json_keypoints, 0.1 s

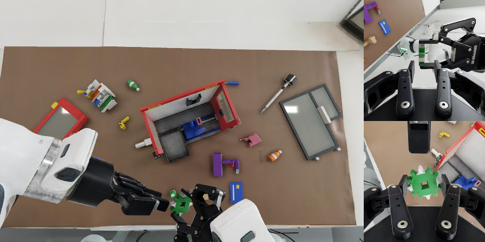R 335 12 438, 21 47 -86, 91 -41 0, 52. L 350 58 469, -37 -77 -52, -23 -46 86, 36. Camera 451 20 890, 14 -2 -99, 0 -100 2
{"right": {"points": [309.7, -44.5, 541.5, 301.7, 26.6, 438.6, 367.7, -3.0, 438.4]}, "left": {"points": [393.5, 151.1, 531.1, 343.3, 45.3, 492.9, 356.1, 71.3, 445.0]}}

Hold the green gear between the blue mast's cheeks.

{"right": {"points": [309.7, -44.4, 541.5, 320.1, 18.5, 438.5, 349.5, 5.3, 438.4]}, "left": {"points": [393.2, 140.2, 525.7, 342.9, 35.8, 483.9, 356.7, 62.9, 436.9]}}
